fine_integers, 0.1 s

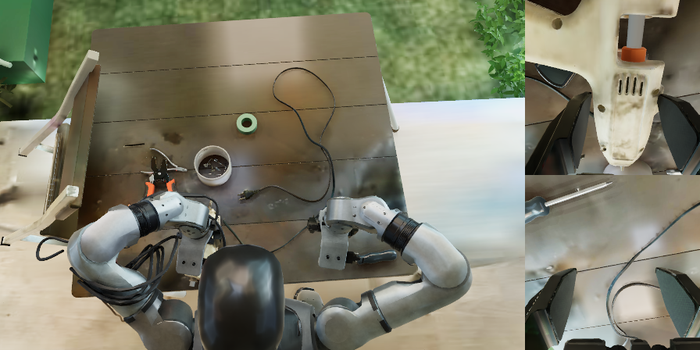R 197 -156 97, 1 -1 -100, 18 98 0, 65. L 185 119 63, -9 5 -99, 19 98 3, 52. Camera 33 -22 976, 31 1 -95, -2 -100 -1
19742,-15638,9657,2813,31188,-82,6520,18534,11939,6291,-2958,-30299,-581,5163

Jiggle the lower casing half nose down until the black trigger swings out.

19734,-15634,9667,2799,31172,-62,6608,18422,11546,5363,-2771,-30287,-514,1134
